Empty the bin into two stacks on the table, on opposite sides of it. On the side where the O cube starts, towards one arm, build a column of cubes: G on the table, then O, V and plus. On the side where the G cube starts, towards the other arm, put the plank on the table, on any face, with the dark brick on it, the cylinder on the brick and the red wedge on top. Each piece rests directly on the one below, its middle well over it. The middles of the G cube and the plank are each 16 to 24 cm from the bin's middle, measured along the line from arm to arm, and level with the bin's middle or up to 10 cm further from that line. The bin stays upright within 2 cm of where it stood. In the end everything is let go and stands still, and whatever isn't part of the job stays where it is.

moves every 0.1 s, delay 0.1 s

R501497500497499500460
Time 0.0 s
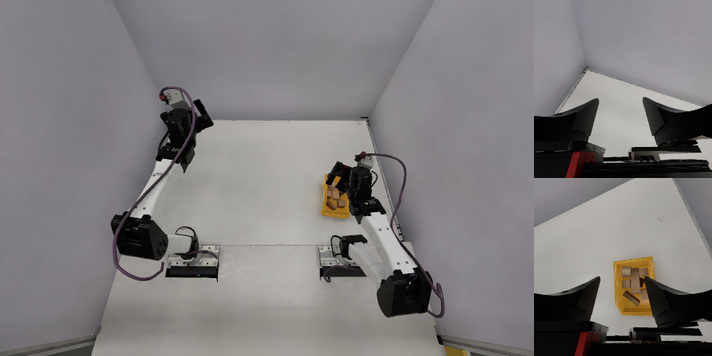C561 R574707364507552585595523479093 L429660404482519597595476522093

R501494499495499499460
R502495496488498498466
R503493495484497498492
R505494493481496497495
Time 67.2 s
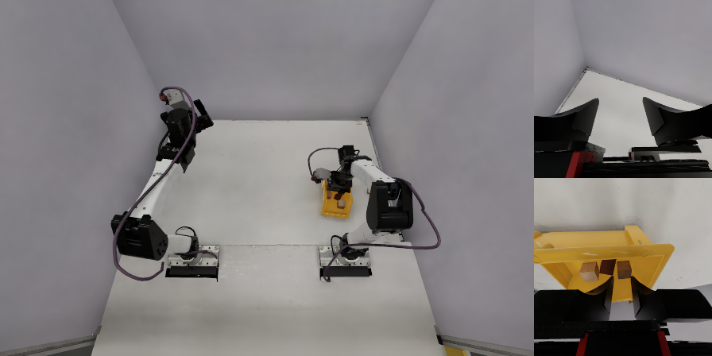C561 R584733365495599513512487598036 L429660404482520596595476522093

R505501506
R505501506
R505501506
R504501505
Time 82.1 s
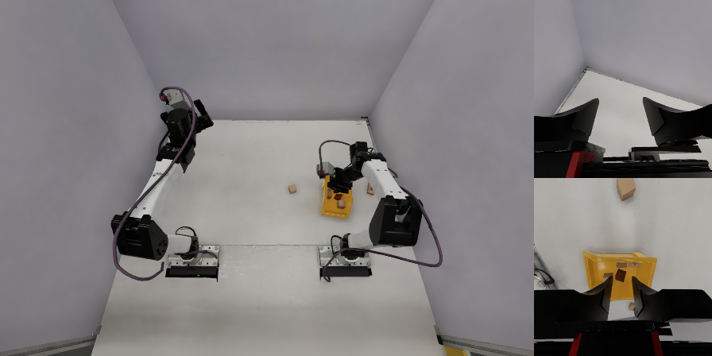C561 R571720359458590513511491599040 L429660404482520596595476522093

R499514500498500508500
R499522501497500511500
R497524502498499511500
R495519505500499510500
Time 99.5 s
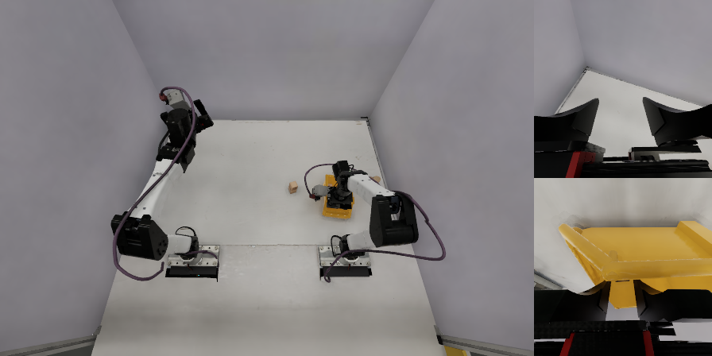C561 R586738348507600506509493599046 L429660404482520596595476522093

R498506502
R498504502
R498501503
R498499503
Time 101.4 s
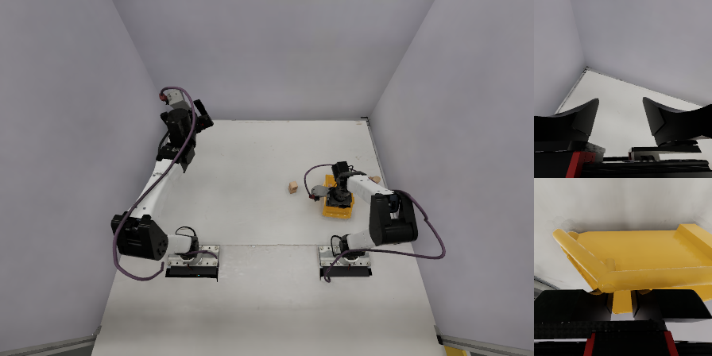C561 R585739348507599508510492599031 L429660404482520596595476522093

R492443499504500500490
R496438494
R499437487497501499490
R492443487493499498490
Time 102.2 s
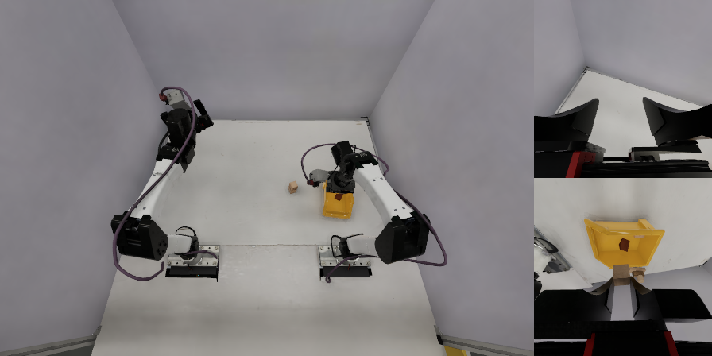C561 R576707351504599514503486599031 L429660404482520596595476522093

R476499508497497497490
R474496513500497498490
R470495517501496499490
R463496519501494499490
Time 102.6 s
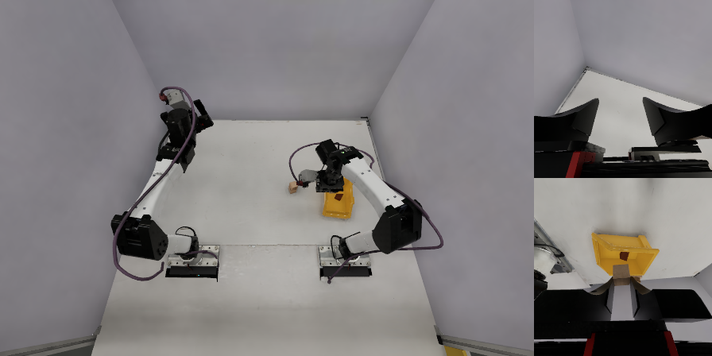C561 R566708353504599510496490599031 L429660404482520596595476522093

R458497521501492498490
R458498521501492498490
R459497522502493499490
R459497521501493498490
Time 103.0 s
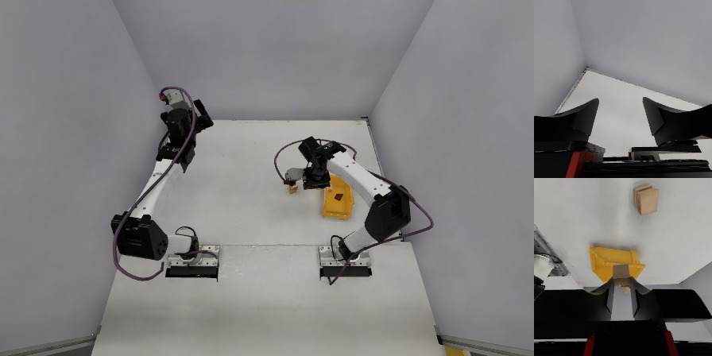C561 R553708358503600509486491599031 L429660404482520596595476522093

R459497520500492497490
R463497518500492497490
R465501516500491497490
R467503515500491496490
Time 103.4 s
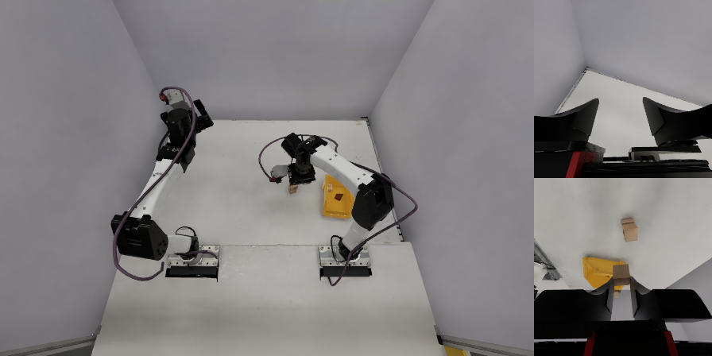C561 R539709364501600510477491597031 L429660404482520596595476522093

R467505516500491496490
R476503513500493497490
R488510508500494497490
R498514505501495497490
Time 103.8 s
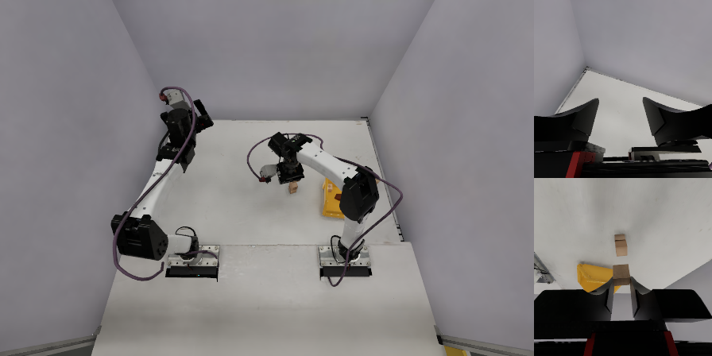C561 R530711367501600509471492595031 L429660404482520596595476522093

R499518505501495497490
R499521504500495497490
R498519504501495497490
R497516505501496498490
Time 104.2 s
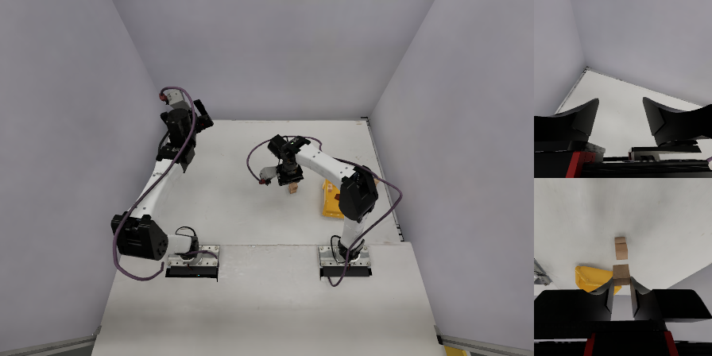C561 R529714367501600509469492595031 L429660404482520596595476522093

R498516504501496497490
R499515503500497497490
R500515503500497497490
R501515503499497497490
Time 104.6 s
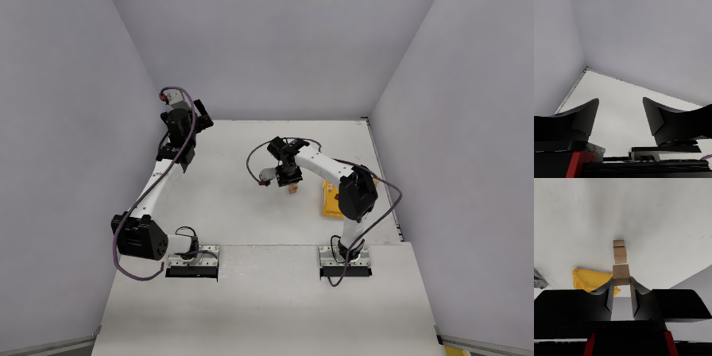C561 R529717368501600509468491594031 L429660404482520596595476522093

R502515503499498498490
R502512503499498498490
R502510502499498497490
R501508502499498497490
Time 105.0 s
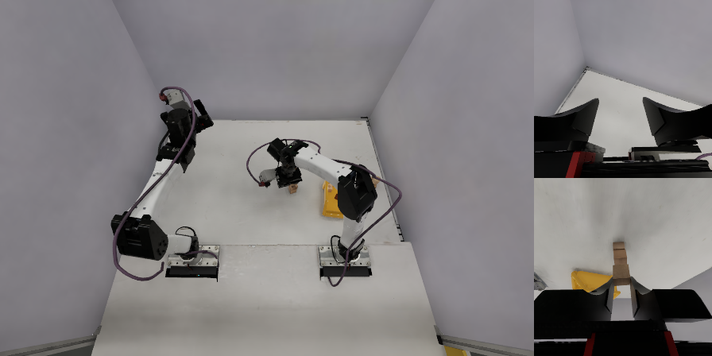C561 R529719368501600509468491594031 L429660404482520596595476522093

R501507502499498497490
R502507502500498497490
R502506502500498497490
R502505502500498498490
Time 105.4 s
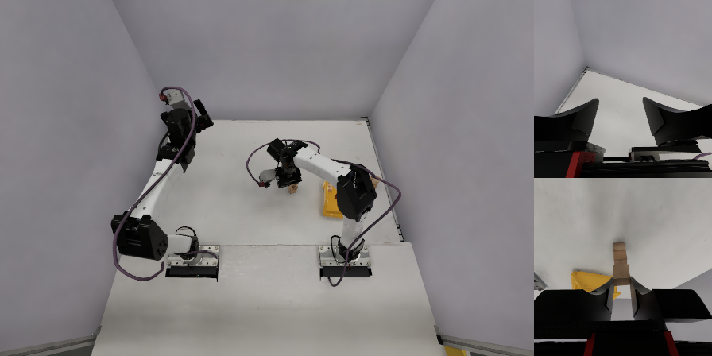C561 R528720368501600509468492594030 L429660404482520596595476522093

R502504501
R502502500
hold
hold
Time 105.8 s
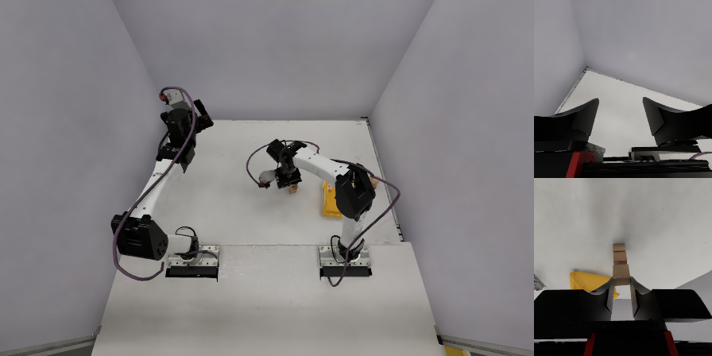C561 R528721368502600508466493594030 L429660404482520596595476522093

hold
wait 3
R503503501
R505507502500502501490
R506509503
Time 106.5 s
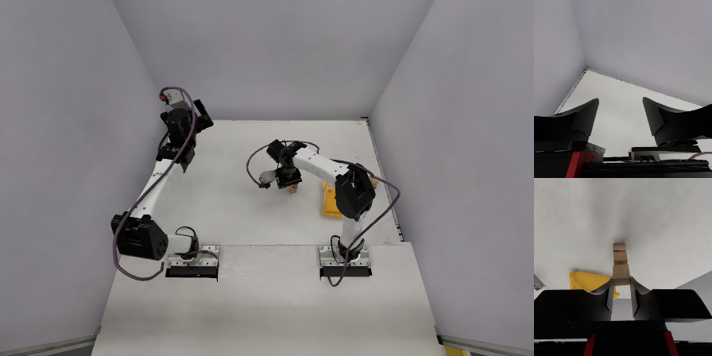C561 R529722368503600508466493594030 L429660404482520596595476522093

R505509504500502502490
R503505506500502503490
R502502505500502503490
R500500504
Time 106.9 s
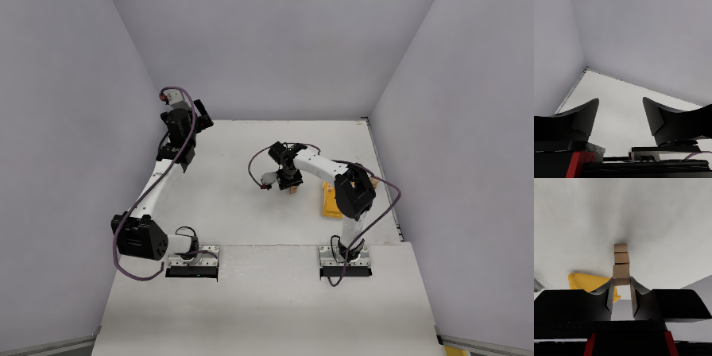C561 R531725368503600508467493594030 L429660404482520596595476522093

hold
hold
hold
R500502501
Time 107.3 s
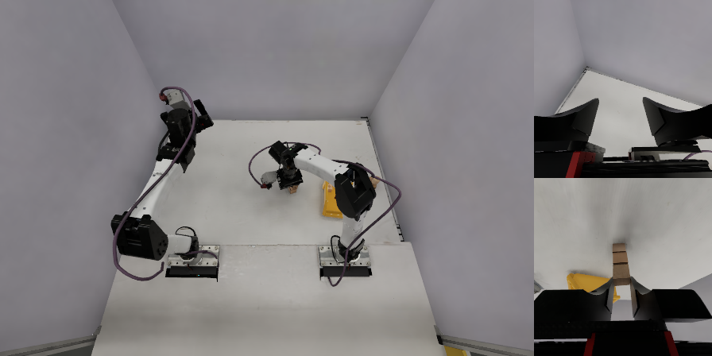C561 R531725369502600509468493594030 L429660404482520596595476522093

R499504500
R499504499499500501517
R499504498499500500517
R499502499499500500515
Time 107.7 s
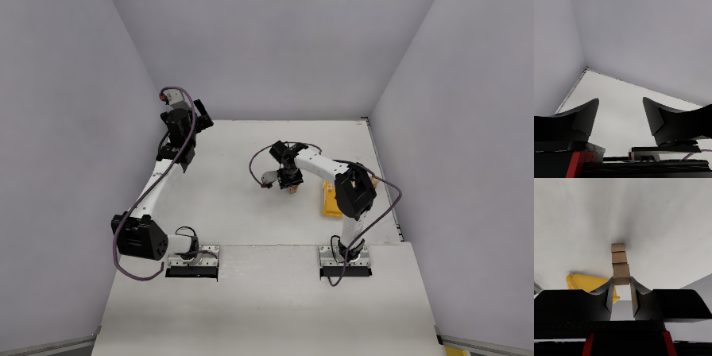C561 R531725370502600509468492595038 L429660404482520596595476522093

R499502499
R499502499
R499502499
R499502499
R497481499501499502500
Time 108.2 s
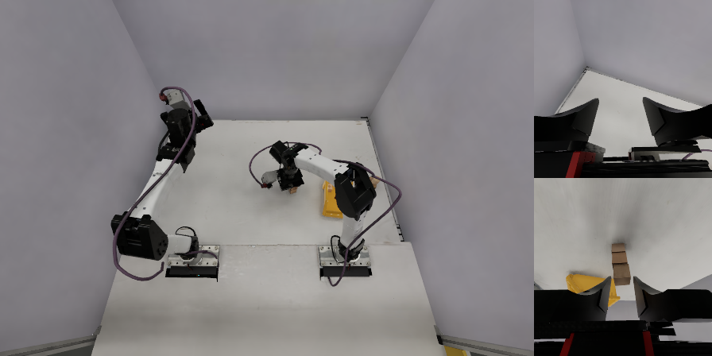C561 R531725369502600509468492595046 L429660404482520596595476522093

R495460499503499504500
R499442499504501504500
R501428499505502504500
R518441494505508505500
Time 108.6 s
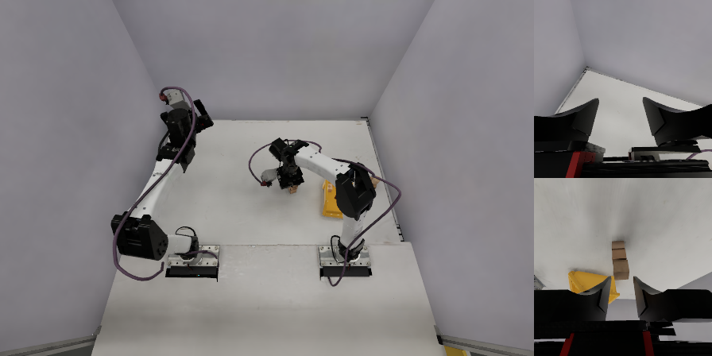C561 R530720370501600509468492594046 L429660404482520596595476522093

R535461487503515505500
R538480485501515504500
R543493484501518504492
R539497486502519505492
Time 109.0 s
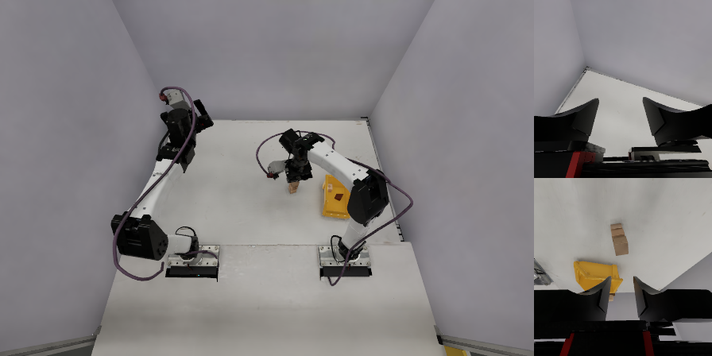C561 R538709369498599512478488597045 L429660404482520596595476522093

R531497488503517506494
R531493493506519507500
R531493495507520508500
R526495495506517507500
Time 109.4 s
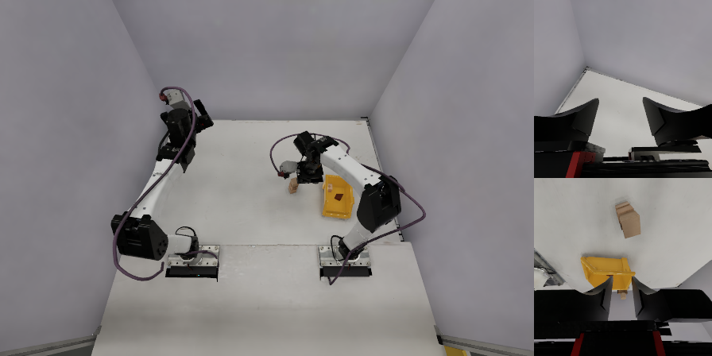C561 R550711365498599511494489599039 L429660404482520596595476522093

R531496495506518507500
R532496495507519507500
R526496496506516507500
R530496495507518507500
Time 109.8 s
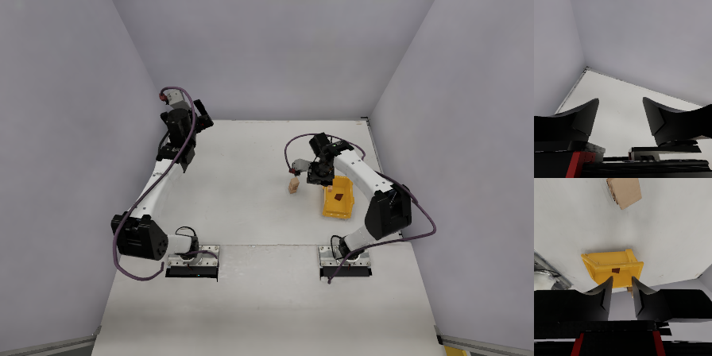C561 R561712362496599514512487598039 L429660404482520596595476522093

R530496496507518507500
R527498496506516506500
R529497496506517506500
R525497498507515506500
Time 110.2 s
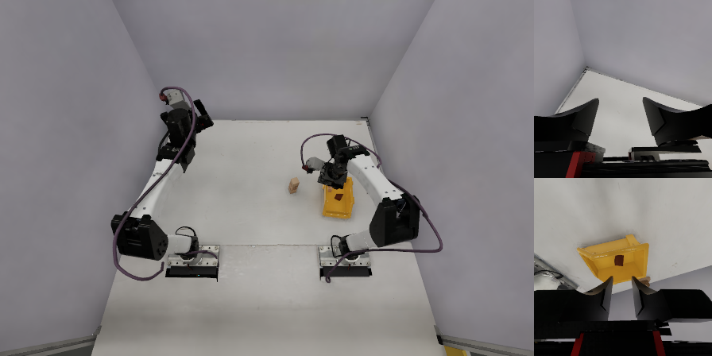C561 R572713360495598517529485595039 L429660404482520596595476522093

R525498497507515506500
R516496498506511504500
R509498501506511505500
R505502502506512505500
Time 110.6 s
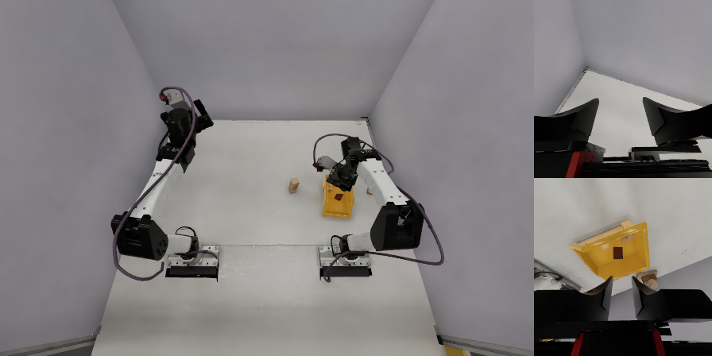C561 R580714358494598520542484590039 L429660404482520596595476522093

R504502502505511505500
R502503502504508503500
R498501504504505502500
R498504504503504502500
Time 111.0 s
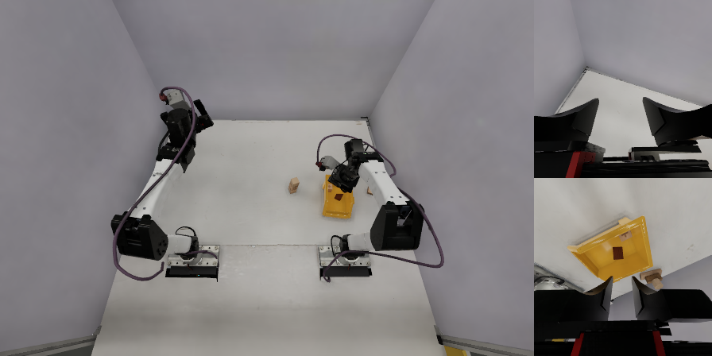C561 R582716358494598521548485586039 L429660404482520596595476522093

R498506502502503502500
R498506503501503502500
R498507503501502501500
R498507503
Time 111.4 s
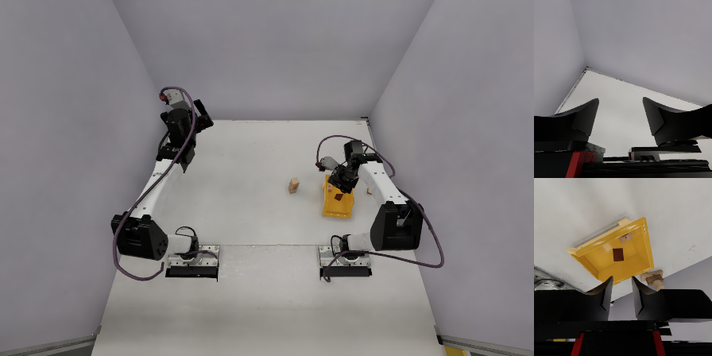C561 R582718358493598521549485586039 L429660404482520596595476522093

R499506502
R499503502
R499501503
R499500503
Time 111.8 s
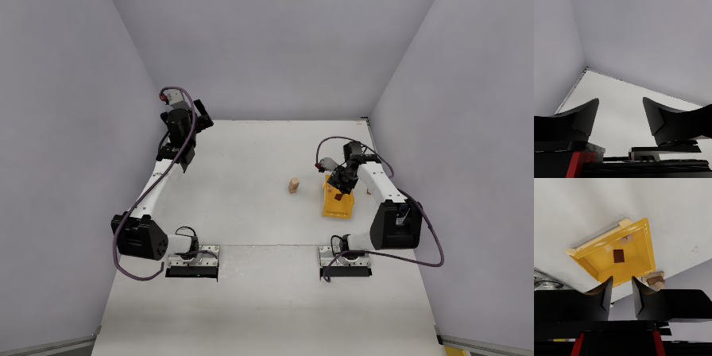C561 R582720358493598521549485586039 L429660404482520596595476522093

R499500502
R499500502
hold
hold
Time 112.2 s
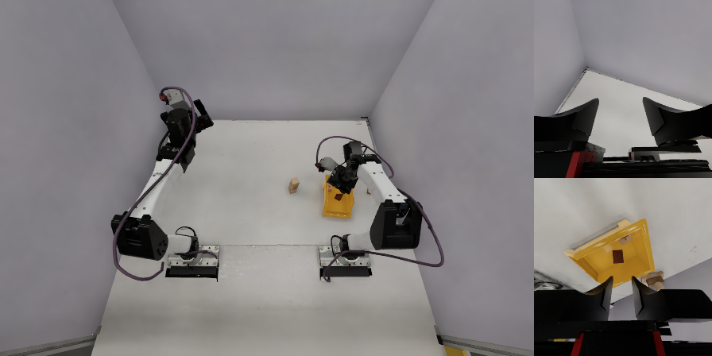C561 R582720358493597522550484585039 L429660404482520596595476522093

hold
hold
hold
R500508499
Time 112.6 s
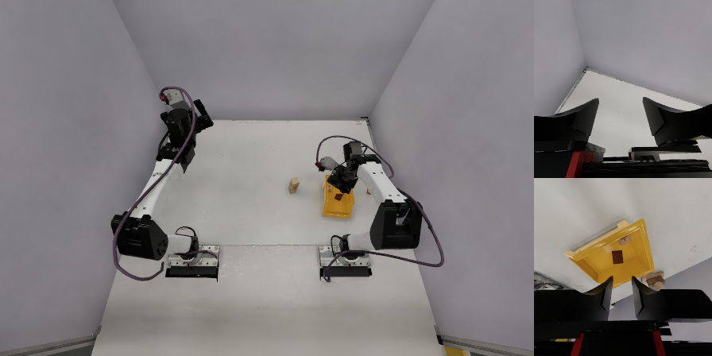C561 R582720359493597522551484585039 L429660404482520596595476522093

R501517499
R503524499
R503523502
R504519505
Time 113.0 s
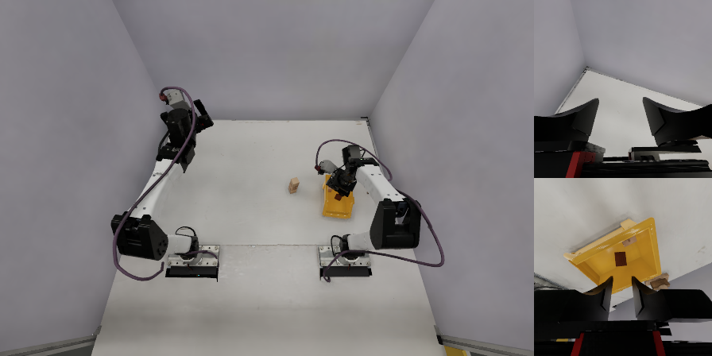C561 R582725357493598520551486585039 L429660404482520596595476522093

R503513507
R503510507
R502509506
R502509505
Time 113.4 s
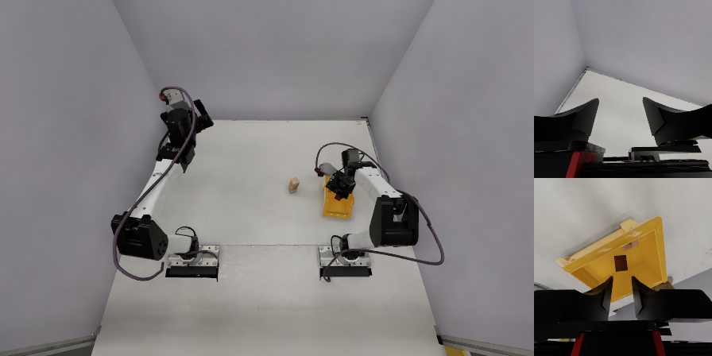C561 R582730357493597521552485584039 L429660404482520596595476522093

R502510503
R503509503
R503507503
R503506503
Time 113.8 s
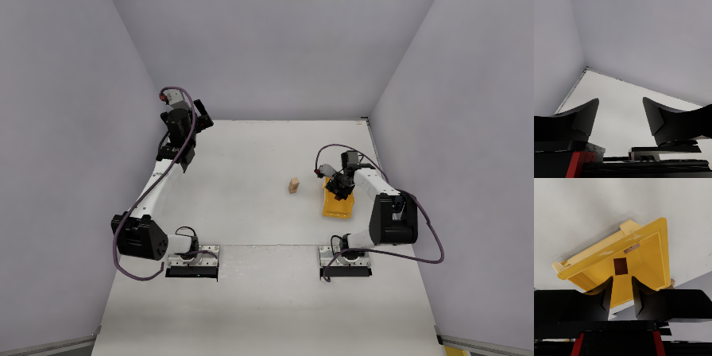C561 R583733358493597522553485584039 L429660404482520596595476522093

R502503503
R502502503
R501501502500497500500
R501501502500497500500
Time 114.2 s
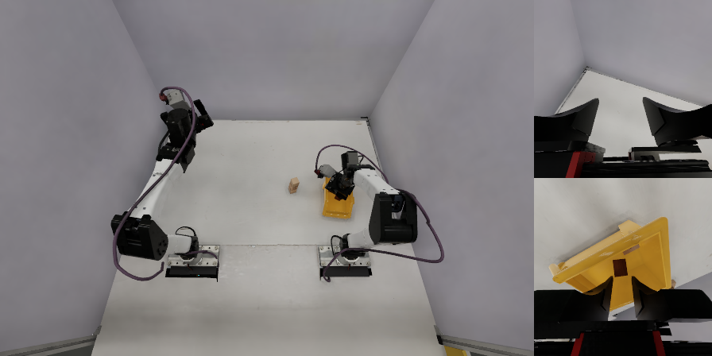C561 R583734358493597522553485583039 L429660404482520596595476522093

R501500501500497499500
R501500501500497499500
hold
hold
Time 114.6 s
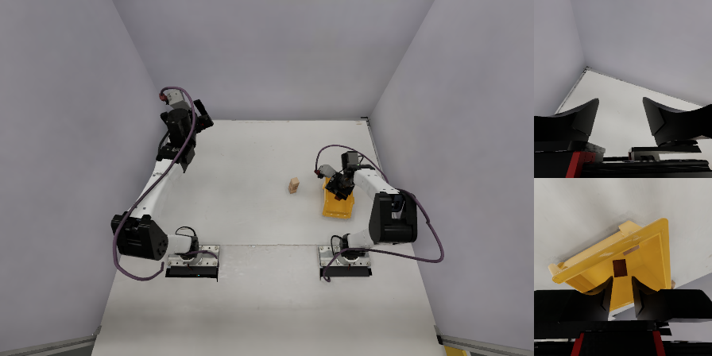C561 R583734358493597522552485584039 L429660404482520596595476522093

hold
hold
hold
R501504500
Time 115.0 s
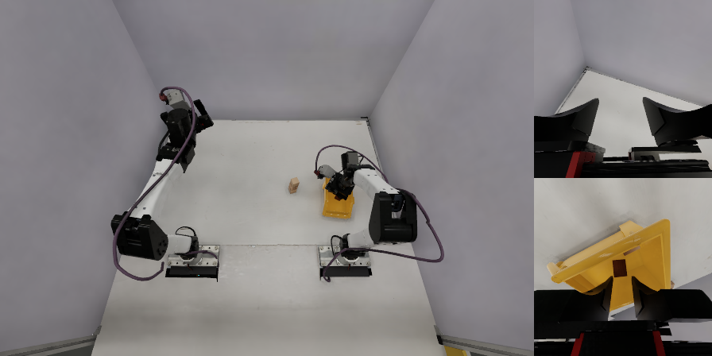C561 R583734358493597522550485585039 L429660404482520596595476522093

R501508501
R501511501
R501512500
R501509500
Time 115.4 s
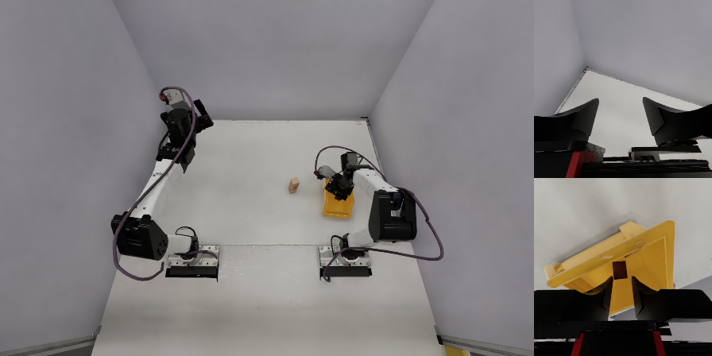C561 R583736358493597521550485585039 L429660404482520596595476522093

R500508501
R500508501
R500509501
R500508500
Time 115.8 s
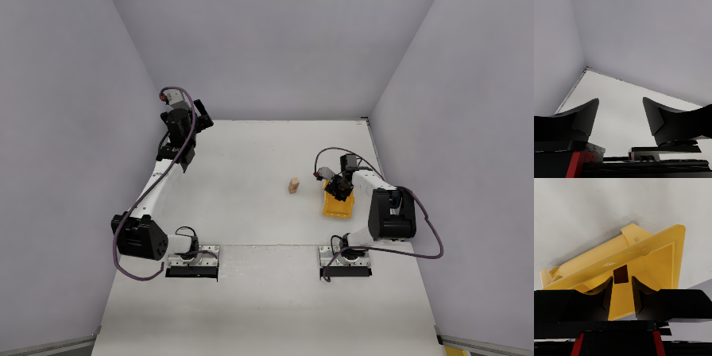C561 R583739358493597522550485585039 L429660404482520596595476522093

R501506500
R501503500
hold
hold
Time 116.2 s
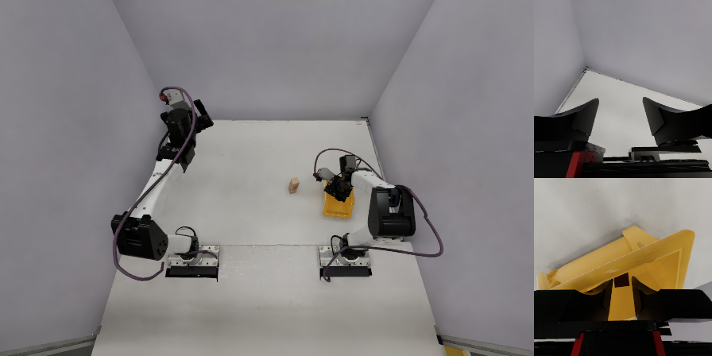C561 R583740359493597522550485585039 L429660404482520596595476522093

hold
R500502499
R500501499
hold
hold
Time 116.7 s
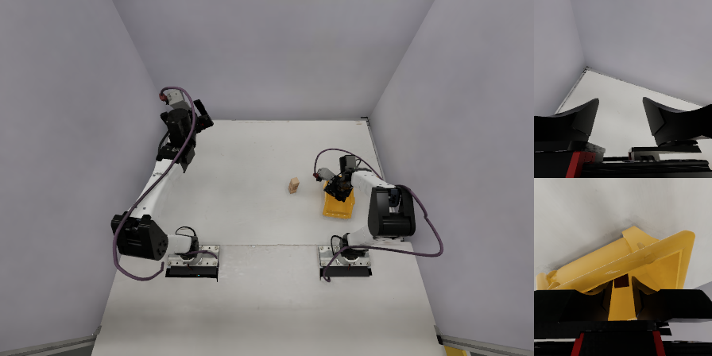C561 R583741359493597522550484585039 L429660404482520596595476522093

hold
R500500499500500500479
R500500499500500500479
R500500499500500500485
R500500499500501500488
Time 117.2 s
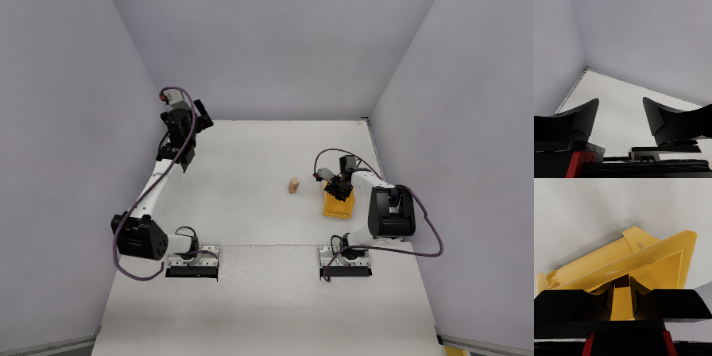C561 R583741359493597522550484585031 L429660404482520596595476522093

R500500499500501500488
R500500499500500500488
R501482503502500500490
R501464506504500500490
R500446504504500500490
R500431507505500500490
R500423504505500500490
